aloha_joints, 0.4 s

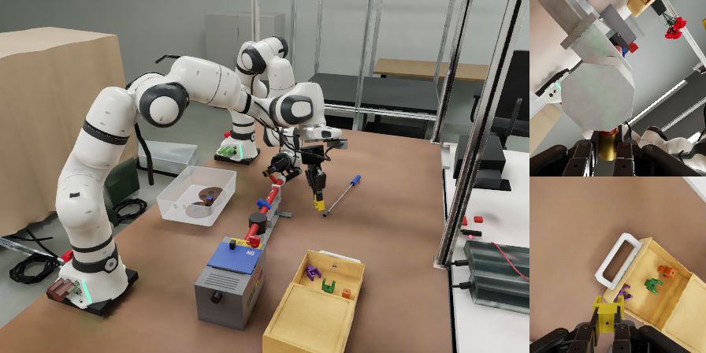R joints 43 30 1 -84 -23 112 19, 555 -115 247, 25 -24 -94, 52 -78 34, 20. L joints -47 31 21 -149 -116 74 35, 291 120 173, -6 -99 13, 76 4 65, 21. Camera 767 -1175 890, -31 83 -47, 94 35 0
[-0.827, 0.542, 0.364, -2.606, -2.032, 1.299, 0.612, 0.24, 0.758, 0.523, 0.015, -1.466, -0.398, 1.949, 0.326, 0.23]

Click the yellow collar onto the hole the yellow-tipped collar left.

[-0.827, 0.542, 0.364, -2.606, -2.032, 1.299, 0.612, 0.00, 1.055, 0.335, 0.013, -1.879, -0.758, 2.161, 0.382, 0.00]
